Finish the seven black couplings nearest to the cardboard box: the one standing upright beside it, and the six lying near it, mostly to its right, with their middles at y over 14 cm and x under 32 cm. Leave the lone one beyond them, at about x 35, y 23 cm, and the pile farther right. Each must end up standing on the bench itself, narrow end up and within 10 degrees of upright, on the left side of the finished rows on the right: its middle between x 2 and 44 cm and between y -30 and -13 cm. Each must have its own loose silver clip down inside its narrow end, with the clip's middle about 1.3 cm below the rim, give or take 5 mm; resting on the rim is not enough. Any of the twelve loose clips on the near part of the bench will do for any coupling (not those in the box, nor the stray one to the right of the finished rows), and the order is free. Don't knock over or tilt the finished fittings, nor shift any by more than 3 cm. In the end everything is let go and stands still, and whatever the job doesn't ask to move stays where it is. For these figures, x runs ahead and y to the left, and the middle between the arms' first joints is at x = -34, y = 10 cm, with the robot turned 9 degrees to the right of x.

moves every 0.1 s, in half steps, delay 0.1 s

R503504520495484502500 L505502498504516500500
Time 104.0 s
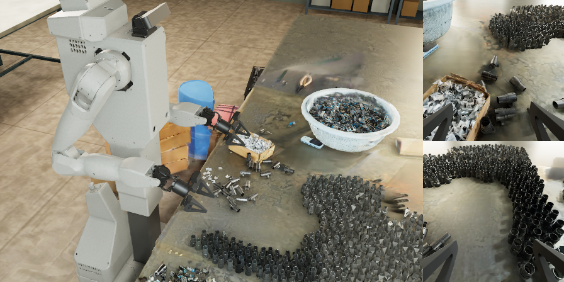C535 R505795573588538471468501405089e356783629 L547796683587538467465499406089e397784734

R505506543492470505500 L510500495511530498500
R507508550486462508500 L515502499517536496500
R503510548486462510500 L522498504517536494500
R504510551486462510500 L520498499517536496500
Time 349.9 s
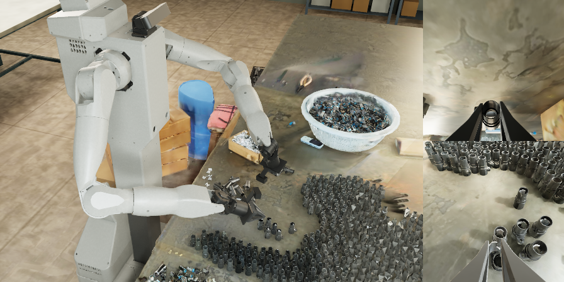C535 R557813576583552520523501403014e406767546 L579819649527591532424500565019e530738729

R464474465
R471484476503500499500
R486492492
R496496505
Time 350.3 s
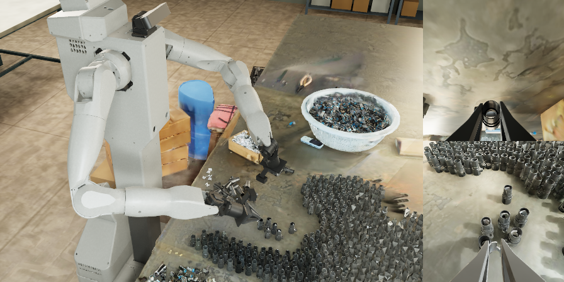C535 R551809569583552520521503402014e401763542 L579819649527591532424500565019e530738729

R508500514
R514504514
R512500513
R513498511
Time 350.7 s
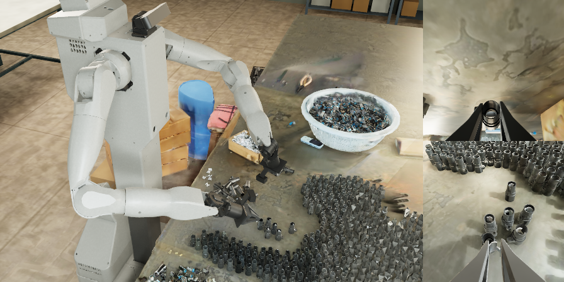C535 R551812571582553521522504402014e401764543 L579819649527591532424500565019e530738729

R517492506
R517494506
R516494508
R517496513
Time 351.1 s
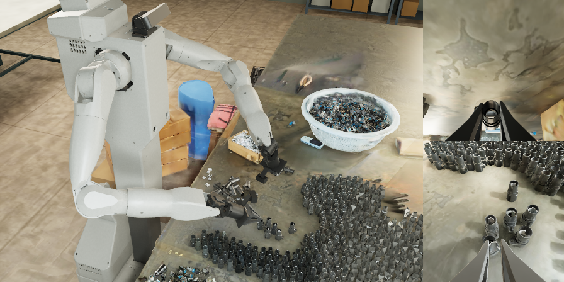C535 R553813572582553521522504402014e402765544 L579819649527591532424500565019e530738729

R517496511
R513492505
R509488504
R506488502
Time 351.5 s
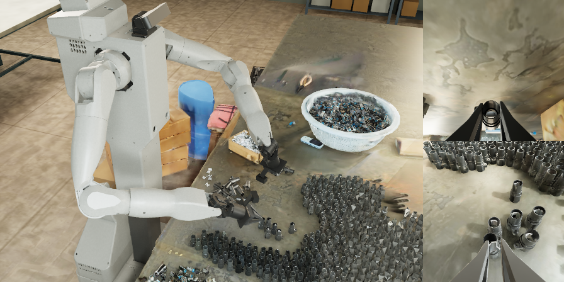C535 R554815573582553521522505403014e404766545 L579819649527591532424500565019e530738729

R506488500
R506488500
R506490502
R504492501
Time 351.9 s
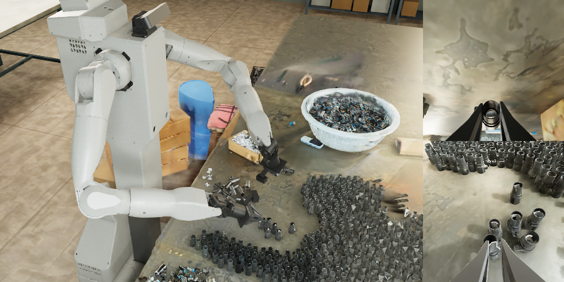C535 R555814573583552521522505403014e404766545 L579819649527591532424500565019e530738729

R502496501
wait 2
R496492499
R491484495
R491478496
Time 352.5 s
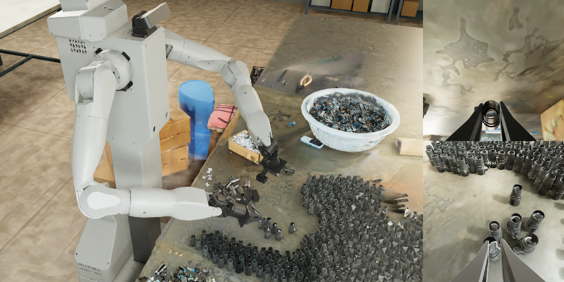C535 R555813574583551521522504403014e404766545 L579819649527591532424500565019e530738729

R491476495
R493490497
R493502502
R500512504
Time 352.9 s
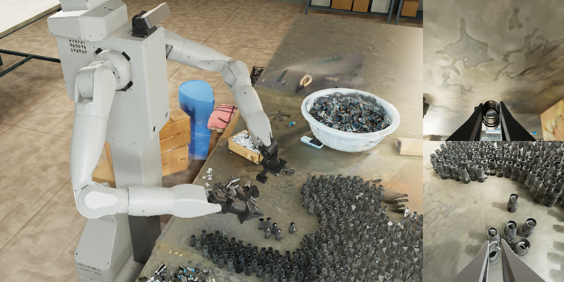C535 R555807573584550521523504403014e403765543 L579819649527591532424500565019e530738729

R506518507
R504514506
R505514508
R508510507
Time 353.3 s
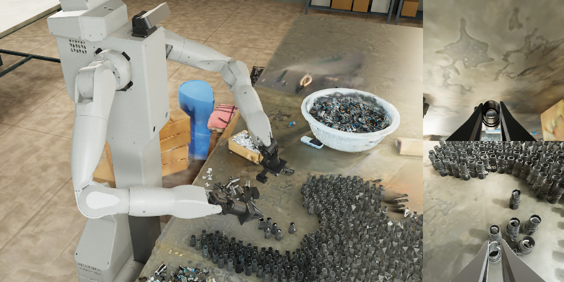C535 R555810574583551522522504403014e404766544 L579819649527591532424500565019e530738729

R509508505
R509508505
R508512507
R509510505
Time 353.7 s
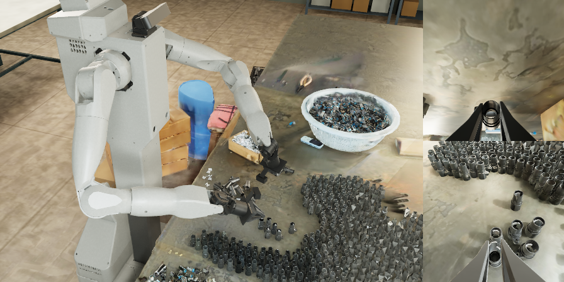C535 R557811574583551521522504403014e405767545 L579819649527591532424500565019e530738729

R505506504
hold
hold
hold
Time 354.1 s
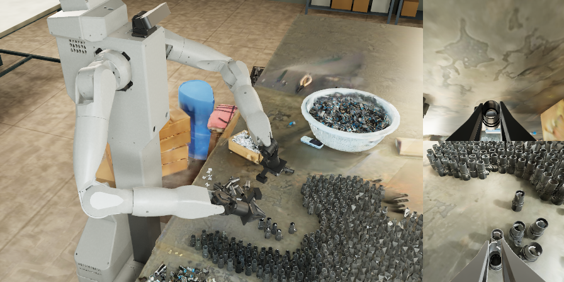C535 R558812575583551521522504403014e406767546 L579819649527591532424500565019e530738729

R498504499
R496506499499502502500
R496508499500502504500
R494510498500502506500
R496506500
R498504499
hold
